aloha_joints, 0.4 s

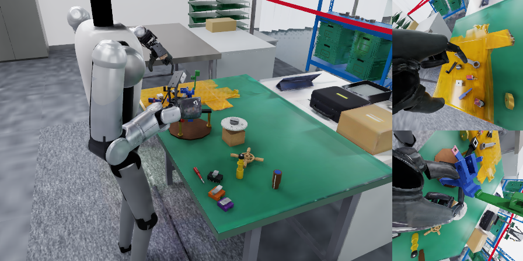R joints 8 -2 28 -108 22 -11 15, 344 -76 208, 40 85 -34, 91 -42 2, 16, tips 64 135 59, 40 128 141, 26 99 68, 2 107 71, -20 113 68. L joints -28 51 -25 -100 1 -52 25, 378 342 195, -22 -21 -95, -92 36 13, 96, tips 66 -97 113, 1 -168 154, -8 -97 68, -29 -99 69, -49 -97 67. Camera -161 -1176 768, 38 77 -51, 90 -44 0
[-0.495, 0.898, -0.429, -1.737, 0.010, -0.901, 0.434, 1.00, 0.066, -0.097, 0.113, 0.001, -0.168, 0.154, -0.008, -0.097, 0.068, -0.029, -0.099, 0.069, -0.049, -0.097, 0.067, 0.144, -0.040, 0.480, -1.878, 0.375, -0.186, 0.258, 0.15, 0.064, 0.135, 0.059, 0.040, 0.128, 0.141, 0.026, 0.099, 0.068, 0.002, 0.107, 0.071, -0.020, 0.113, 0.068]

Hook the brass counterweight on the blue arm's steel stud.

[-0.495, 0.898, -0.429, -1.737, 0.010, -0.901, 0.434, 1.00, 0.066, -0.097, 0.113, 0.001, -0.168, 0.154, -0.008, -0.097, 0.068, -0.029, -0.099, 0.069, -0.049, -0.097, 0.067, 0.146, -0.040, 0.480, -1.856, 0.372, -0.193, 0.238, 0.00, 0.064, 0.135, 0.060, 0.040, 0.128, 0.141, 0.026, 0.099, 0.068, 0.002, 0.107, 0.071, -0.020, 0.113, 0.068]
